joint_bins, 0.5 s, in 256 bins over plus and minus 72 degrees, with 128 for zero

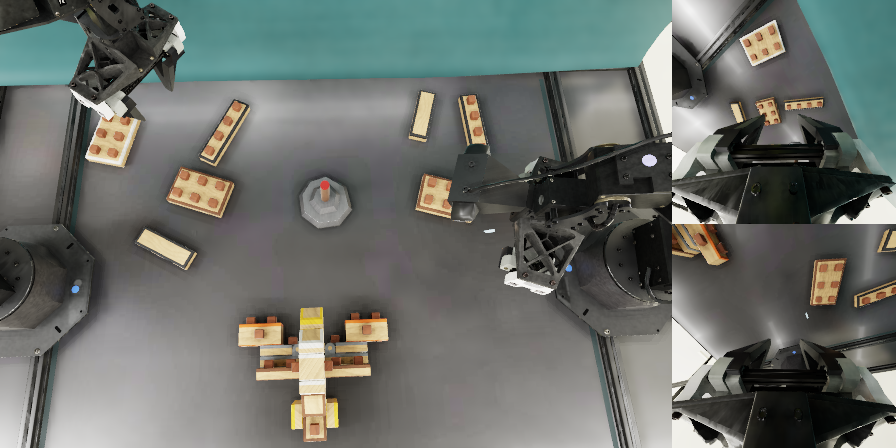R joints -6 -26 41 1 75 13, 20 -254 152, -1 0 -100, 95 -32 -1, 50. L joints 44 -1 15 4 80 -103, 241 236 168, 0 9 -100, 83 -55 -5, 55. Camera -120 -7 704, 29 -2 -96, -3 -100 1

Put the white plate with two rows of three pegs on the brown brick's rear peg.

128 128 128 128 128 128 212 166 113 156 123 112 137 235
